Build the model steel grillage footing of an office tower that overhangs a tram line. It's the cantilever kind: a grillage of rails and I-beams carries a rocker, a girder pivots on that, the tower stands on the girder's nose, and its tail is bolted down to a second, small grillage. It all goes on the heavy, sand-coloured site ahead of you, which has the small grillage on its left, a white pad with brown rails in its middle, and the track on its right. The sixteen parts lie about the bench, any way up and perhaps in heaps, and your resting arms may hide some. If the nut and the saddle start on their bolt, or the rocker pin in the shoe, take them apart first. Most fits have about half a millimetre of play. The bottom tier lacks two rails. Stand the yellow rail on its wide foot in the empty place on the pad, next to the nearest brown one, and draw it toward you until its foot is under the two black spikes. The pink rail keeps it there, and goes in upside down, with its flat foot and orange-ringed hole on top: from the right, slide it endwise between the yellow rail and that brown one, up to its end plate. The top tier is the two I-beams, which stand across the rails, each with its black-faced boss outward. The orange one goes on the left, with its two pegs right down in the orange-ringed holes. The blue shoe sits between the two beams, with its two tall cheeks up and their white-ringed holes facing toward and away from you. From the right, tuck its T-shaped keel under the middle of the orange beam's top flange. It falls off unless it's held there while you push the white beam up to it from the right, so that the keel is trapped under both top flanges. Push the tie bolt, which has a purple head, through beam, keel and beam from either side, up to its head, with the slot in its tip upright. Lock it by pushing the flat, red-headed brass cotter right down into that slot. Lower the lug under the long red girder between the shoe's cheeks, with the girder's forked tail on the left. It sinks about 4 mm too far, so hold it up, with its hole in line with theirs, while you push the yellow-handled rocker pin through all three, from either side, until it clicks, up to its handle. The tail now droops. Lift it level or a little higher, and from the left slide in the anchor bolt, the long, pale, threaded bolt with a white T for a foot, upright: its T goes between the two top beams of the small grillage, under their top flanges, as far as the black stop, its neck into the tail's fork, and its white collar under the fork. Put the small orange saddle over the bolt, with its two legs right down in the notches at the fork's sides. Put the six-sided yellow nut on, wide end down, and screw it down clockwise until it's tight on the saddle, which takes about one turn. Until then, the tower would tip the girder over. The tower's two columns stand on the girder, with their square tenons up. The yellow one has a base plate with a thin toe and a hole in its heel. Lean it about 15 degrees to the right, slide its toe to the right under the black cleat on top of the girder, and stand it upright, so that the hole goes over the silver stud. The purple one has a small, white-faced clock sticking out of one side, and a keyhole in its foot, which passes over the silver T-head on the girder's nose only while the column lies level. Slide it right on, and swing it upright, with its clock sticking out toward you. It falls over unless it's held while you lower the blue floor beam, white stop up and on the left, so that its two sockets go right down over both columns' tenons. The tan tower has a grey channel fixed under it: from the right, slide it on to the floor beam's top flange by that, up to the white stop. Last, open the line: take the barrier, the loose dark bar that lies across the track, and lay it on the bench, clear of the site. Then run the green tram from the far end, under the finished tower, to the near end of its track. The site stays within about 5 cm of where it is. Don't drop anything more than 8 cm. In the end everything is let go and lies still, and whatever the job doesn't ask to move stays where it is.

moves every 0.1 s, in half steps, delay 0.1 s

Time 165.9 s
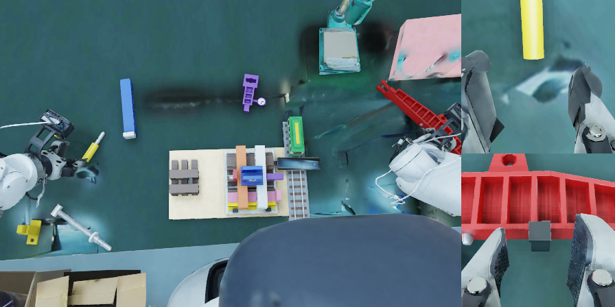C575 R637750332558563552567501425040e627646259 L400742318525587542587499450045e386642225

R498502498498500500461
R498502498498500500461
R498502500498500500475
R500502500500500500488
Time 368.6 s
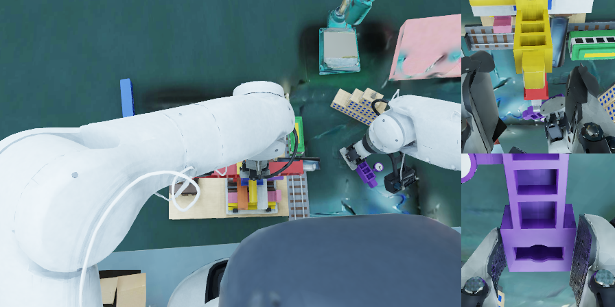C575 R576745316488599497413488452044e615623273 L509699302502600502498498600042e460583265

R482474496490512535490
R485478494490512533490
R485480492490510533490
R483480490490510535490
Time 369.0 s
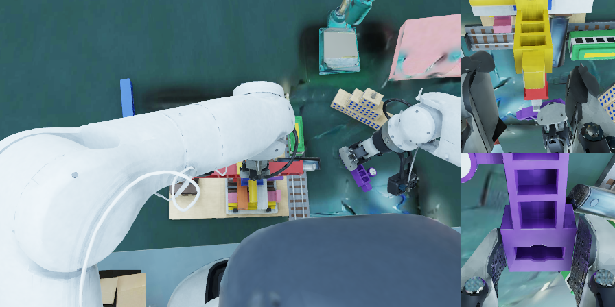C575 R571739313459591490418459461044e622626268 L509699302502600502498498600042e460583265

R485480492490510533490
R485480492488510533490
R483480492490510535490
R485480492490510533490e516534482
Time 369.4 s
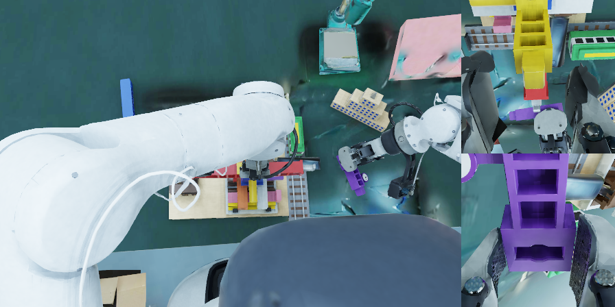C575 R567735311439578488428439469044e625630265 L509699302502600502498498600042e460583265

R485482490488510533490
R483480492490510535490
R485482490490510533490
R485482490488510533490
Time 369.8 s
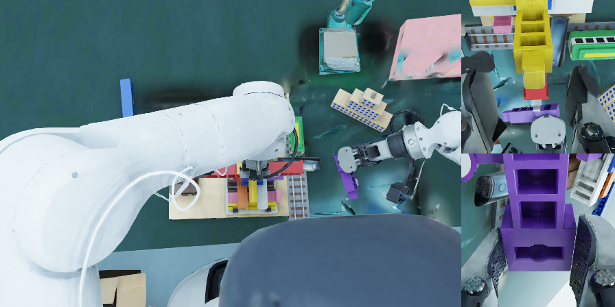C575 R564731309420559487444420479044e627637262 L509699302502600502498498600042e460583265

R483482490488510533490
R483482490490508533490
R481482488490508535490e500552484
R481482490488508535490e500556480
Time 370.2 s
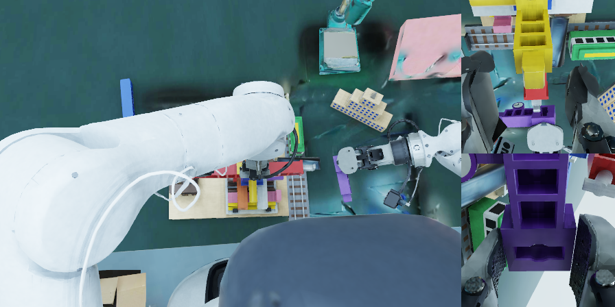C575 R560726307407536489465407488044e626644261 L509699302502600502498498600042e460583265

R483482490488510535490
R481482490490510533490
R479482488490508533490
R475490493494506523490
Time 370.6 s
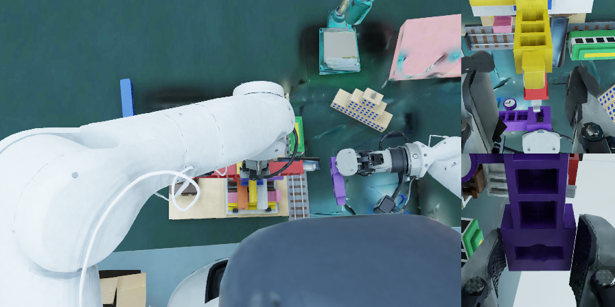C575 R556722304401510494490401498044e625653258 L509699302502600502498498600042e460583265

R474498495497502510490e497526486
R478494500497500506490e502520484
R481490504499504506490
R482494500500502504490
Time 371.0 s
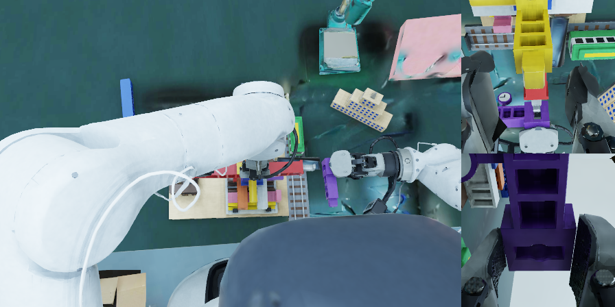C575 R551721304400502497498400501044e624659256 L509699302502600502498498600042e460583265

R482492498
R482492498500500504490
R484494498499500506490e499516490
R490496499e499516490
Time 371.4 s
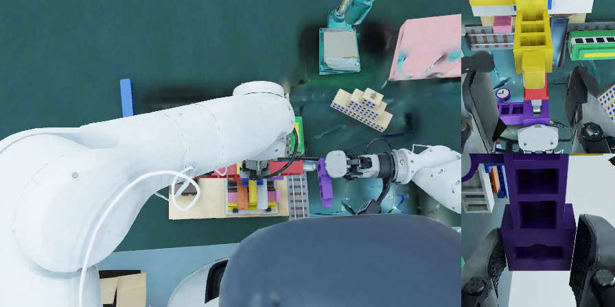C575 R548720303400500497500400501044e624659255 L509699302502600502498498600042e460583265

R496496502
R498496502
R498496502
R500496502
R500496502
R498496502
R498496502
R500496502
R500496502
R498496502
R498496502
R500496502
R500494504501492494490
R497492506499484488490
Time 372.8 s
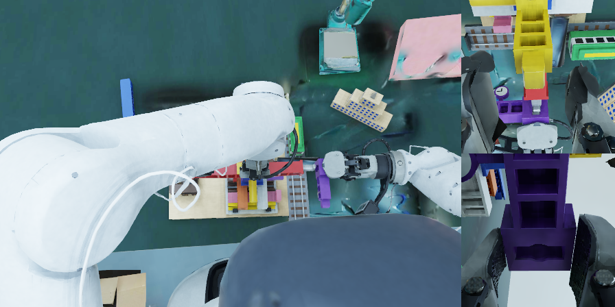C575 R548721303400500496500400502044e624661255 L509699302502600502498498600042e460583265

R497488510501482488490
R497490508501480488490
R495494506501488492490
R493494507
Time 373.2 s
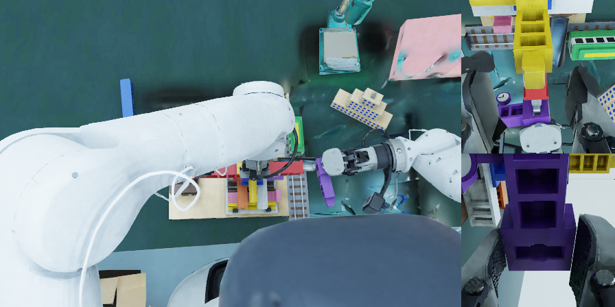C575 R548720304402509484491400501044e622659258 L509699302502600502498498600042e460583265

R492498501e501506494
R490496501e501508494
R492494499
R496498498
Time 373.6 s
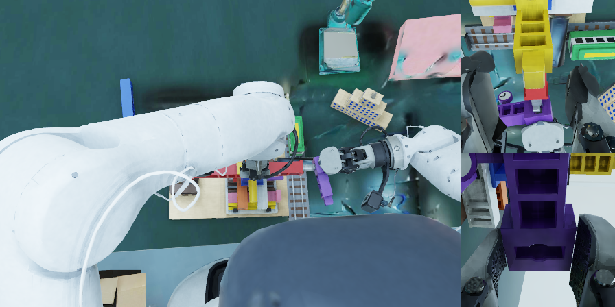C575 R547720304402510483490400501044e622659258 L509699302502600502498498600042e460583265

R498500498
R498498498
R498498498
R496500498
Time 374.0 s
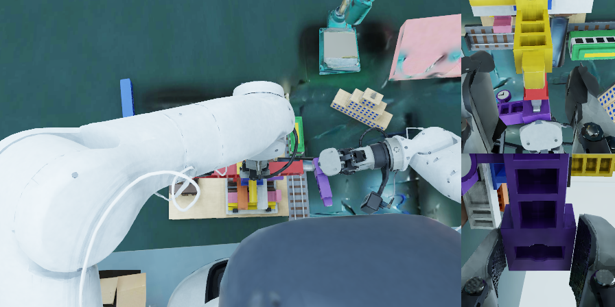C575 R546720303402509483490400501044e622659257 L509699302502600502498498600042e460583265

R496500498502506504490
R496498498501510508490
R496498496499512510490
R496500498499512510490
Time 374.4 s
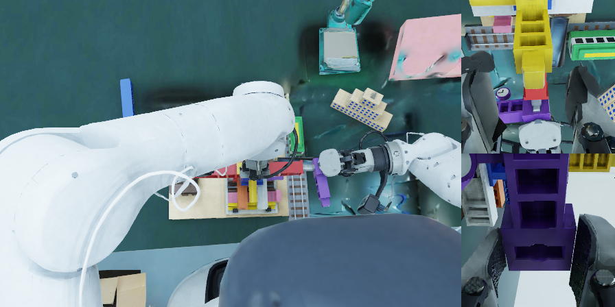C575 R546720303401506489494400501044e623660256 L509699302502600502498498600042e460583265

R496500498499512510490
R496498498499512510490e505520476
R496498498499506506490e504518480
R496498498
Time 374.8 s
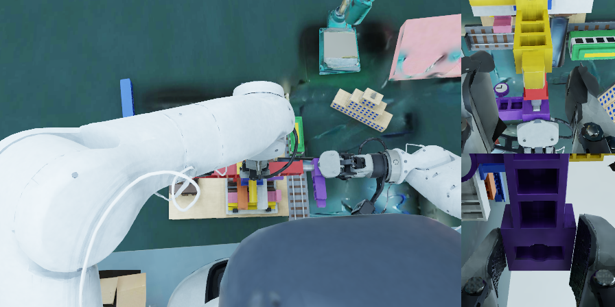C575 R545720303400500497500400501044e624662253 L509699302502600502498498600042e460583265

R496498500
R494498501
R496498500
R498498500
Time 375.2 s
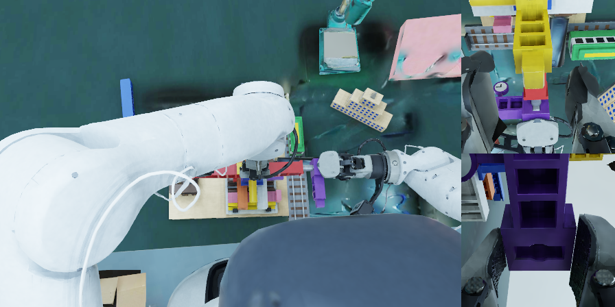C575 R545720303400499497501400501044e624663252 L509699302502600502498498600042e460583265

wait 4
R494498501
R488498501
R484498500
R484498498500498502490
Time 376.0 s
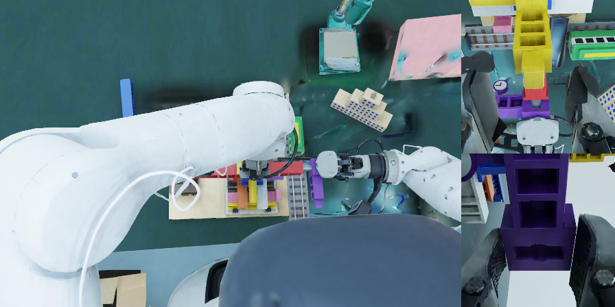C575 R544720303400499497501400501044e624663252 L509699302502600502498498600042e460583265

R484498498
R486500501
R488500501e495514493
R488498501e497514492
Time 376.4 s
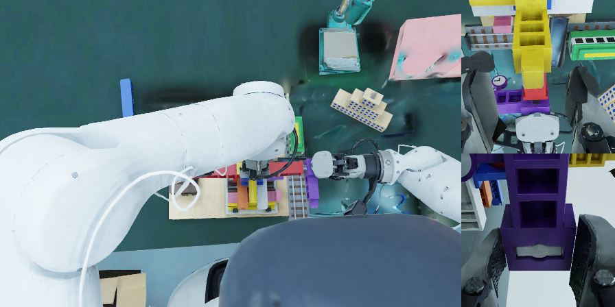C575 R541720303400499496501400501044e623664252 L509699302502600502498498600042e460583265

R490498501
R490498499
R494498499
hold
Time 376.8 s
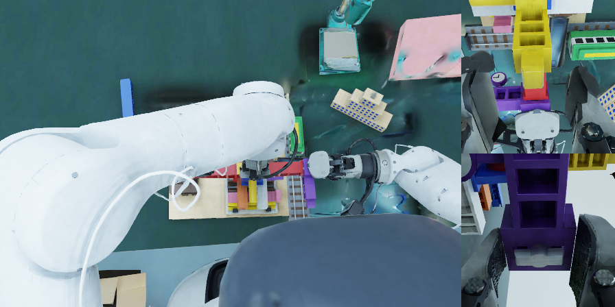C575 R539720303400499497501400501044e623666251 L509699302502600502498498600042e460583265

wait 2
R498498500486498501490
R498498500470498501490
R498500500466500500490
R498500500466500498490
